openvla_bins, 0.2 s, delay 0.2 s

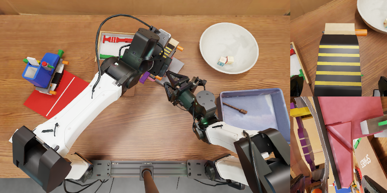R 88 -67 714, -60 -69 40, -8 54 83, 64. L 45 -146 643, 42 -38 82, 82 54 -17, 78. Camera 816, 1 -30 -95

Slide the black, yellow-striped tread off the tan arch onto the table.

128 128 128 128 128 128 168 128 128 128 128 128 128 205
